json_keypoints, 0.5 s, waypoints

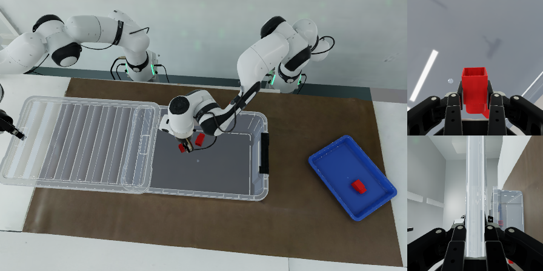R 573 -751 207, 47 87 11, 2 12 -99, 15. L 518 -89 101, 3 0 -100, -84 -54 -3, 32. Camera 979 30 1286, -40 -3 -92, -8 100 0
{"right": {"points": [516.2, -855.8, 193.5, 572.6, -753.0, 224.2, 573.3, -748.9, 189.3]}, "left": {"points": [514.3, -89.7, 221.0, 496.4, -103.2, 100.3, 539.9, -75.3, 101.8]}}

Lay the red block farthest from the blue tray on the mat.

{"right": {"points": [516.1, -855.5, 194.5, 573.2, -752.0, 217.7, 573.5, -749.7, 197.3]}, "left": {"points": [510.1, -89.3, 227.5, 501.0, -94.0, 107.5, 517.9, -83.1, 107.4]}}
